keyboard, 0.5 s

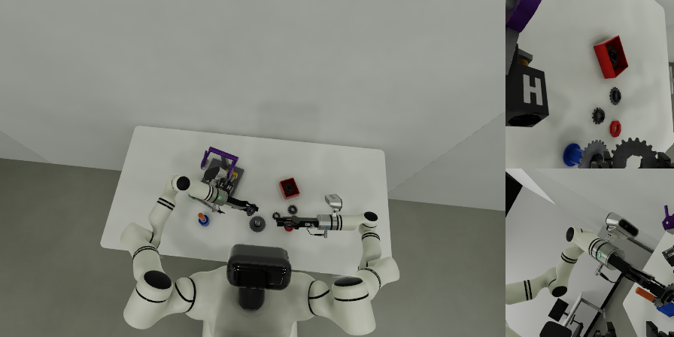R 110 1068 227, -100 1 2, 2 86 52, 39. L -4 1131 292, 74 66 -11, 65 -75 -14, 54. Camera 1282, 1 92 38, 100 -1 0

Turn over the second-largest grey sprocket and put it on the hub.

R> f1 L> d17 r59 s19 k18 q17 l27 x40
